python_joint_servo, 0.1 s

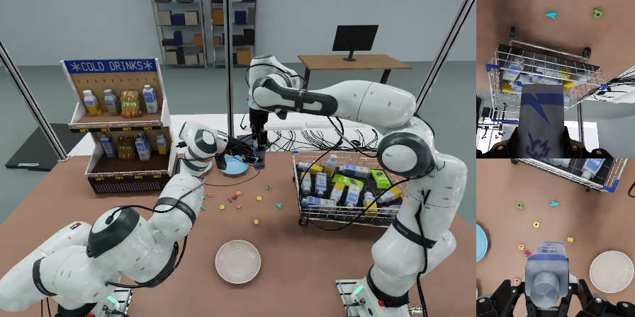R joints 17 11 30 -82 -7 93 125, 453 -103 441, 1 0 -100, -98 -21 -1, 80. L joints 64 -64 -85 -109 -125 107 -97, 451 -108 376, 16 -83 -53, 98 19 -1, 49. Camera -361 8 996, 79 -3 -61, -4 -100 0
right.servo_j([0.303, 0.197, 0.524, -1.430, -0.122, 1.619, 2.185])
right.gripper.move(0.080)
left.servo_j([1.120, -1.124, -1.480, -1.904, -2.175, 1.870, -1.687])
left.gripper.move(0.049)

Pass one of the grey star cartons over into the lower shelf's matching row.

right.servo_j([0.271, 0.164, 0.511, -1.452, -0.089, 1.609, 2.145])
left.servo_j([1.073, -1.101, -1.432, -2.000, -2.162, 1.832, -1.645])
left.gripper.move(0.009)
